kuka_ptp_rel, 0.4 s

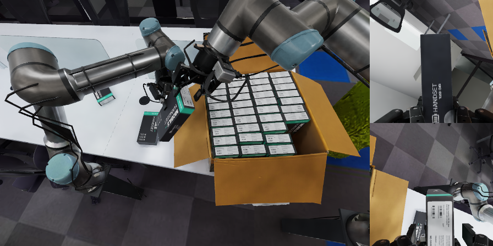R joints 141 -62 46 -90 -58 32, 254 121 463, -27 51 -82, -31 76 57, 71. L joints 44 -62 73 -14 -159 143, 259 184 383, -92 -40 -3, 35 -76 -54, 41. Camera -62 20 879, 46 18 -87, 19 -98 -10

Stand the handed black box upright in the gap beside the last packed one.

R: PTP_REL {A1 0.04, A2 -0.27, A3 0.67, A4 -0.74, A5 -0.07, A6 0.63}
R: GRIP(31.4)
L: GRIP(0.9)
